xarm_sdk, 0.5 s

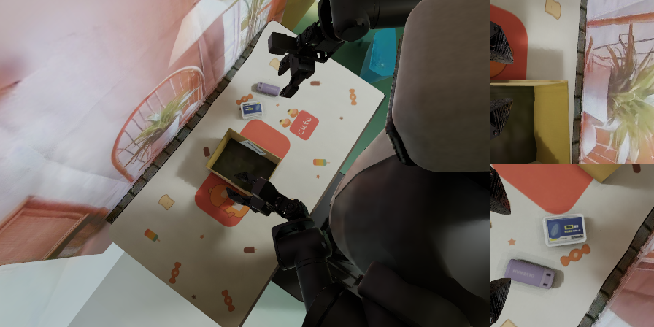R 368 -263 139, 28 20 -94, 59 -81 0, 69. L 312 90 99, 84 4 -55, 5 -100 -1, 38. Camera 187 202 1031, 13 -19 -97, -82 -57 0
right.set_servo_cartesian([367.7, -263.1, 138.6, 179.7, -20.3, 36.4])
right.set_gripper_position(638)
left.set_servo_cartesian([312.2, 90.2, 98.7, -179.4, -56.8, 2.4])
left.set_gripper_position(352)

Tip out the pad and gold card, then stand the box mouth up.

right.set_gripper_position(644)
left.set_servo_cartesian([312.3, 89.0, 98.8, -179.6, -56.7, 2.8])
left.set_gripper_position(0)
